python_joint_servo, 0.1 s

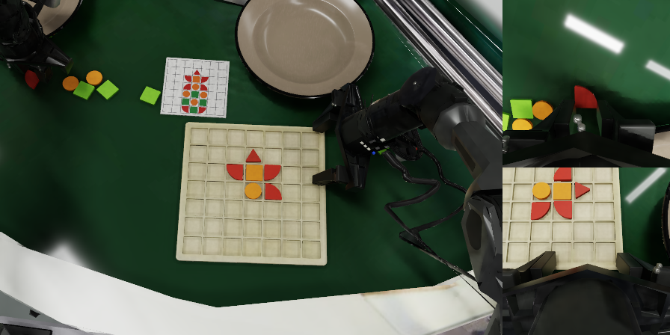R joints 11 123 -77 39 54 72, 368 -108 21, -5 51 -86, 100 10 0, 76. L joints 8 129 -100 0 67 23, 440 359 27, 2 0 -100, 27 96 1, 23. Camera -7 -1 865, 37 0 -93, 12 -99 5
right.servo_j([0.190, 2.145, -1.349, 0.680, 0.947, 1.259])
right.gripper.move(0.076)
left.servo_j([0.131, 2.255, -1.739, 0.008, 1.173, 0.398])
left.gripper.move(0.023)

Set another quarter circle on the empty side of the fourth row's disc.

right.servo_j([0.196, 2.174, -1.336, 0.660, 0.944, 1.279])
left.servo_j([0.070, 2.195, -1.690, 0.003, 1.163, 0.339])
left.gripper.move(0.011)
